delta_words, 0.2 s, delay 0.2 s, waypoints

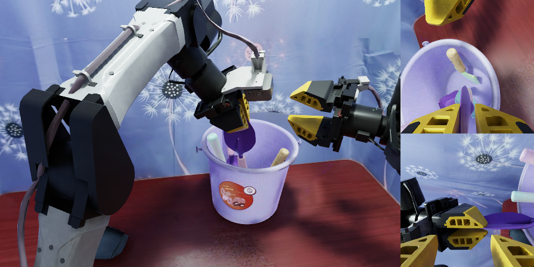R 173 263 514, -88 0 48, 8 99 15, 45. L 79 293 515, 63 77 8, -24 29 -92, 10. Camera 563, 0 53 85, 100 0 0

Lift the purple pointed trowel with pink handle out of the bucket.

R left 6 up 12 away 6 tipnear 6 ccw 6 tipright 2 open 5 L left 11 up 23 near 7 tipaway 3 ccw 8 tipright 15 close 10
